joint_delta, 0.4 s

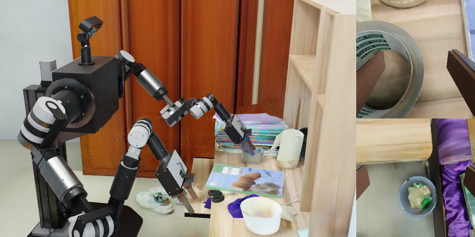R joints 146 -62 -86 -105 32 129 5, 606 -515 127, 52 0 -85, 0 -100 0, 74. L joints -141 -107 149 -68 -2 86 -58, 790 67 66, 64 -4 -77, -6 -100 0, 50. Torso joints 440. Base. Camera 769 -1684 843, -17 92 -34, 98 18 0

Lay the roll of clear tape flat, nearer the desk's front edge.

L509500504512509484493489 B500500500
